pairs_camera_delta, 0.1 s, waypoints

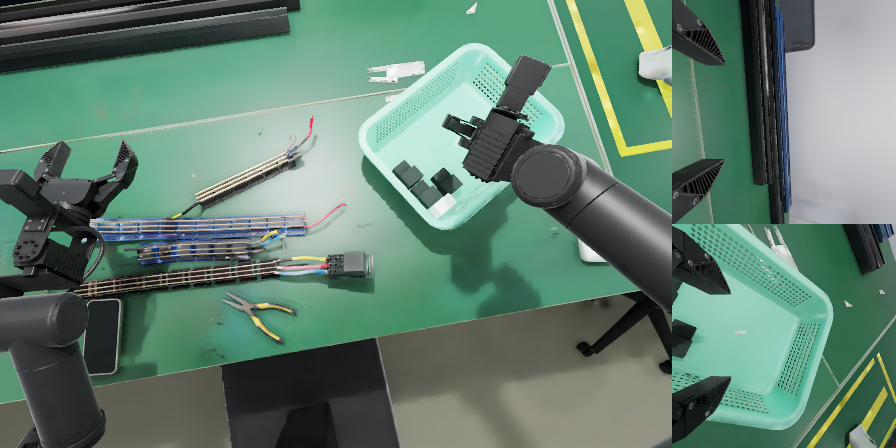R 296 -187 706, 25 -33 91, 90 42 -9, 98. L -436 -160 631, -1 -89 45, 100 -1 0, 108. Camera 808, 0 -20 -98

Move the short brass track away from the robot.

R: position x=+0 y=+0 z=-1 rotation rx=+0.4 ry=+0.0 rz=-0.4 grip=-1 | L: position x=+30 y=-10 z=+2
